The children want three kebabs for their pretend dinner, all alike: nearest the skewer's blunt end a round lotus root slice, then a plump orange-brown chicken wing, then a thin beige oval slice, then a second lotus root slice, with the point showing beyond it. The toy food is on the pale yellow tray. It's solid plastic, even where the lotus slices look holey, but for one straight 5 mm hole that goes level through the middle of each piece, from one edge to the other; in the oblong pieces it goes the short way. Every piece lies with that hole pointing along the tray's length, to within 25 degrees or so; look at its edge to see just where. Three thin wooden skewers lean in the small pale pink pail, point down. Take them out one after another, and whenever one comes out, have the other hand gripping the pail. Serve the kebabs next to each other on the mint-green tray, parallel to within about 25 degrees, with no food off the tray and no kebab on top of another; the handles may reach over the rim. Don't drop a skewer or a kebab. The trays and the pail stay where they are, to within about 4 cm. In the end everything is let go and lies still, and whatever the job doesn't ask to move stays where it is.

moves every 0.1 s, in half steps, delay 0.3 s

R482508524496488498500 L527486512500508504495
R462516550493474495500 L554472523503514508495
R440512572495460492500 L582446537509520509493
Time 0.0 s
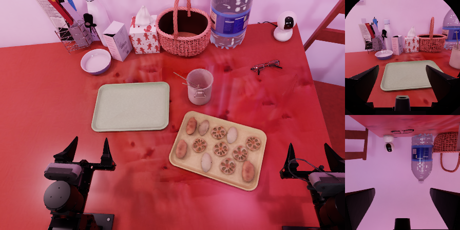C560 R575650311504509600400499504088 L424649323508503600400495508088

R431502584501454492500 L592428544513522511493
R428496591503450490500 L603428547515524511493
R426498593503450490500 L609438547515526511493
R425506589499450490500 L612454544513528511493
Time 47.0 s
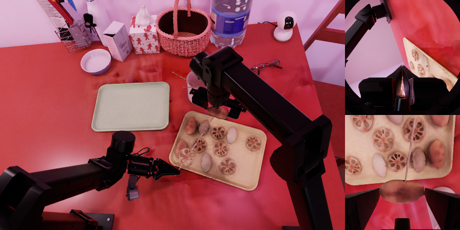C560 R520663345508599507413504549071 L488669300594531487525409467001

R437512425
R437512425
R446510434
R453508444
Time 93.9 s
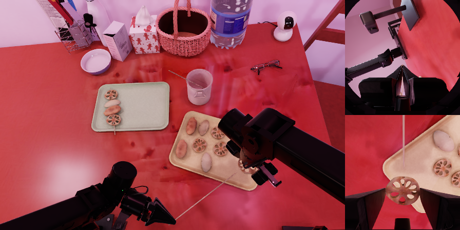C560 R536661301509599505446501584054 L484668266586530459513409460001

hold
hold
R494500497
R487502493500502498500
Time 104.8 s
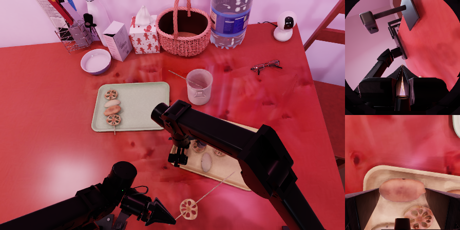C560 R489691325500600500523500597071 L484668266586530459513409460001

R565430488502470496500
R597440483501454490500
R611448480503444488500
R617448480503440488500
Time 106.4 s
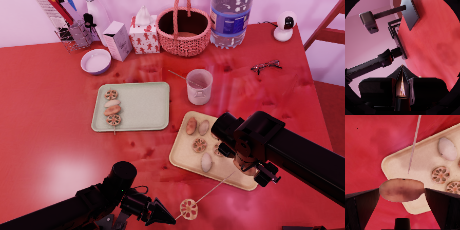C560 R535663301514599508431504572071 L484668266586530459513409460001

R501494506
R500494504
R500496502
hold
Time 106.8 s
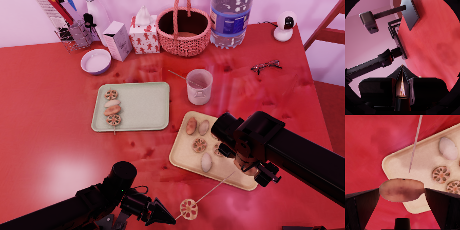C560 R535662301514599508431504572071 L484668266586530459513409460001

hold
hold
R494498501499504506500
R488498499495510512500
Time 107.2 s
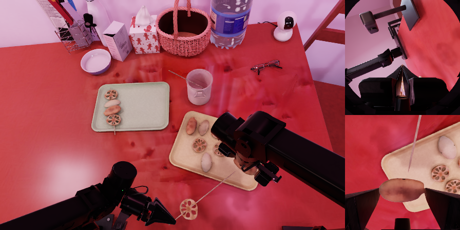C560 R535662302514599509431503572071 L484668266586530459513409460001

R488498499495508512500
R492500497497504508500
R492502497
R492502495
R492502495
R494502497
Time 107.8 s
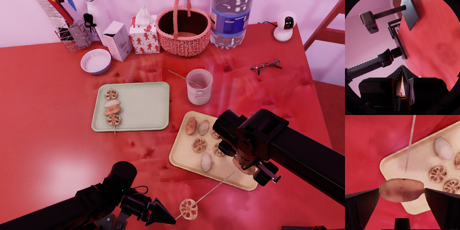C560 R534661302510599508433501574071 L484668266586530459513409460001

R496502496
R496502496
R496502496
R496502496
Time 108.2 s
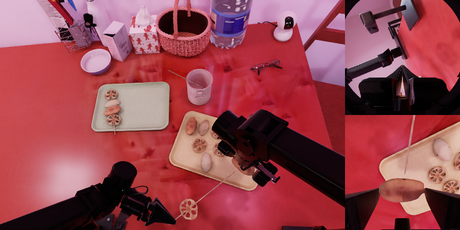C560 R533661301510599508433501574071 L484668266586530459513409460001

R498502498
hold
hold
hold
hold
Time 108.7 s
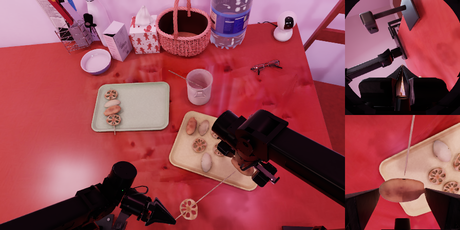C560 R533661301509599507433501574071 L484668266586530459513409460001

R498502498
R498502498
R496502498
R496502498
R496502498
R498502498
R498502498
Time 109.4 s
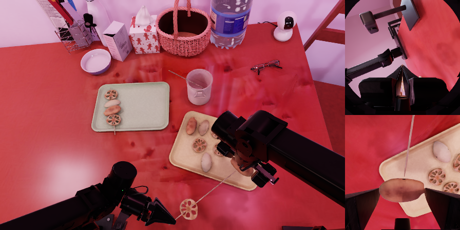C560 R532662301509599507433501575071 L484668266586530459513409460001

R498502496
R496500496
R496500498
R496500496
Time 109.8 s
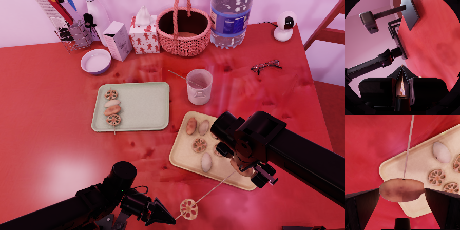C560 R532662301509599507433501575071 L484668266586530459513409460001

R494500497
R490502495
R487502493
R492500495
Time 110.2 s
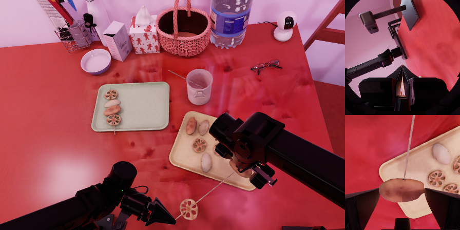C560 R531662300509599507433501574071 L484668266586530459513409460001

R496498498
hold
hold
R477502484
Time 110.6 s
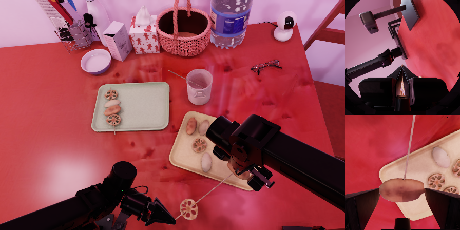C560 R530662299509599507433501574071 L484668266586530459513409460001

R453506468
R432510456
R423510451
R421510447
R421510447
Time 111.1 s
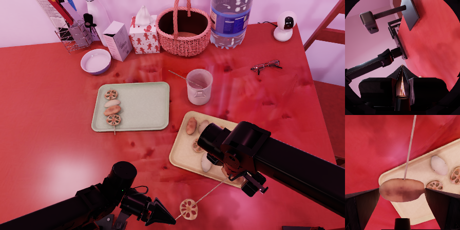C560 R524663295509599507432501574071 L484668266586530459513409460001

R432510454
R442508459
R470506479
R491502491
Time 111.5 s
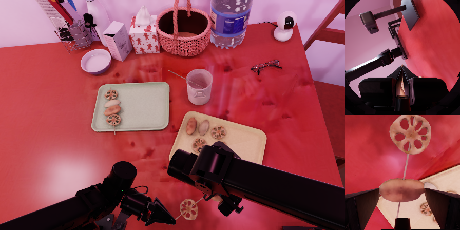C560 R508665285509599507432501573071 L484668266586530459513409460001

hold
hold
hold
hold
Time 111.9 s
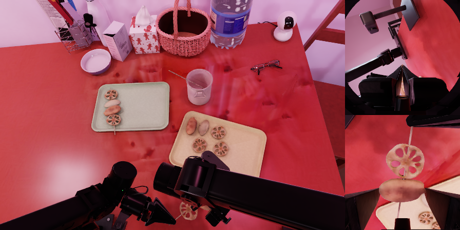C560 R503666281508599507433500574071 L484668266586530459513409460001

hold
hold
hold
hold
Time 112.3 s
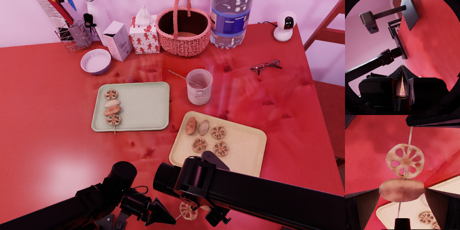C560 R503666281509599507433501574071 L484668266586530459513409460001

R502500500500500500514
R502500502500500500511
R500500502500500500506
hold
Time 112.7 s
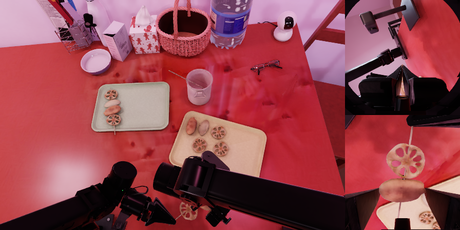C560 R503666281509599507433501574073 L484668266586530459513409460001

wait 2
R500478502
R500454502
R509456531500518502500
R517468561498534502500
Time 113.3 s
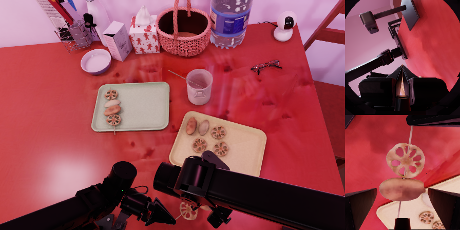C560 R503665281509599507433501575082 L484668266586530459513409460001

R524486588496550504500
R525502596497558506500
R532524590497562508500
R535538579497562510500
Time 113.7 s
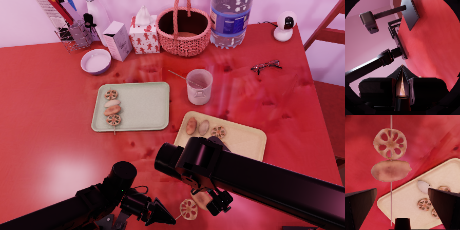C560 R504658289508599506445499583082 L484668266586530459513409460001

R540554569497562512500
R542564563499562512500
R534558549499554510500
R527550538499544508500
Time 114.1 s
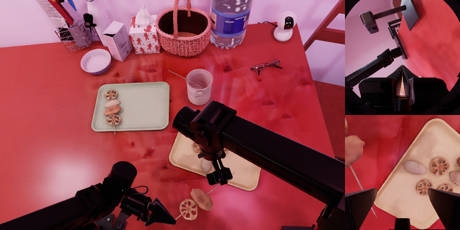C560 R512663306506600502482499598082 L484668266586530459513409460001

R512528519501524506500
R501512506500510504500
R494502501
R494502499
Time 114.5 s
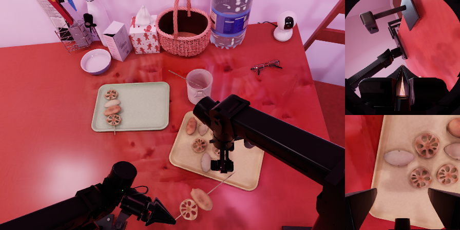C560 R520673315502600500513500599082 L484668266586530459513409460001

R496502498
R496502498
R496502498
hold
hold
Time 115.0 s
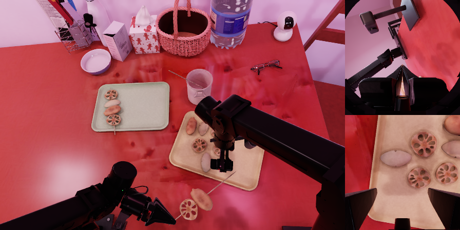C560 R519674316501600500516500599082 L484668266586530459513409460001

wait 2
R482518496500500500495
R463538493500500500495
R453552492500500500494
R453554494
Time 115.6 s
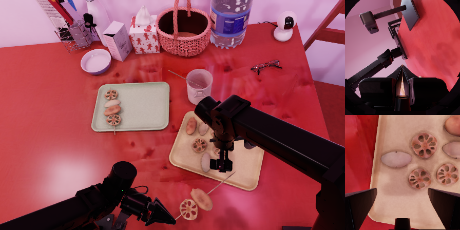C560 R519674316500600500516500599081 L484668266586530459513409460001

R470554499
R486552501
R496540502
R498530502
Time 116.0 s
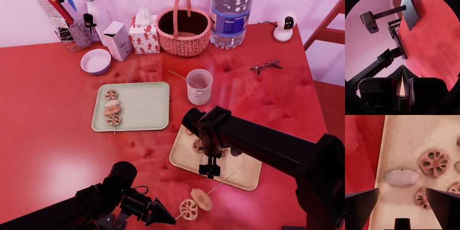C560 R511684314501600500515500599075 L484668266586530459513409460001

R498516502
R500506502
hold
hold
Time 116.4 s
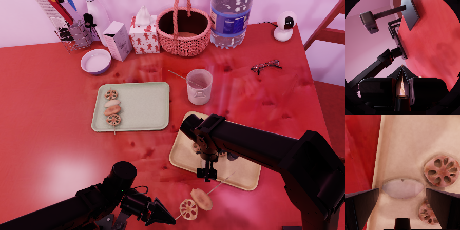C560 R510691314500600500516500599075 L484668266586530459513409460001

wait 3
R502502498498498500495
R500502498498498500495
R500500500500498500493
R500498500500500500493
R500498500500500500493
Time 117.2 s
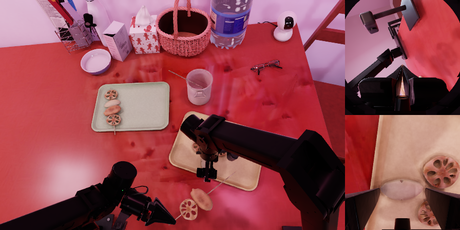C560 R510692314500600500516500599071 L484668266586530459513409460001

R500498500500500500495
R500498500500500500495
R502476500500498500506
R502452500
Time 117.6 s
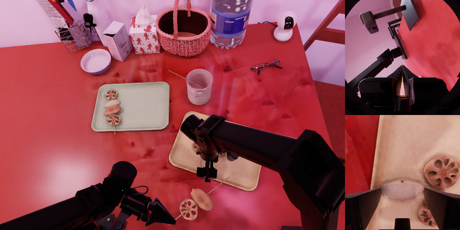C560 R510692314500600500516500599068 L484668266586530459513409460001

R522430504502486498500
R543424504502474496500
R573424506503456492500
R589424508505444490500
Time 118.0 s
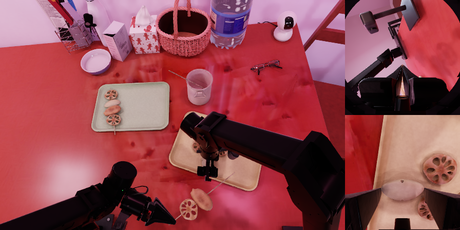C560 R510687313500600499514501599068 L484668266586530459513409460001

R596426500505436488500
R593430488505432488500
R573444457503434488500
R555458435505436488500
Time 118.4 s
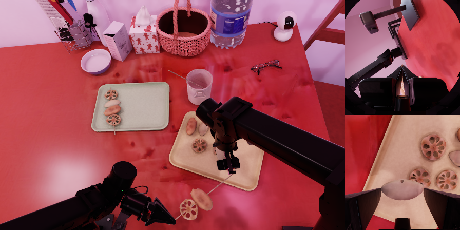C560 R523672314503600501488499599068 L484668266586530459513409460001

R521480438503454492500
R494492456503474494500
R490498483504490498500
R498496498
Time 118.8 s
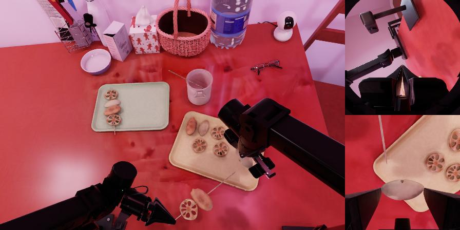C560 R535662305508600504450500587068 L484668266586530459513409460001

R503496506
R503496506
R501496506
R501496506
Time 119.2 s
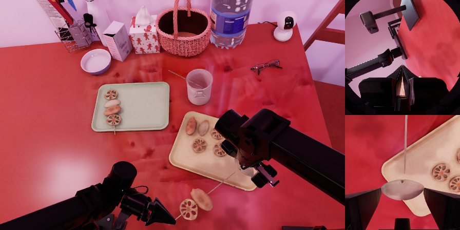C560 R534662300509600504443501582068 L484668266586530459513409460001

R501496506
R500498504
hold
hold
hold
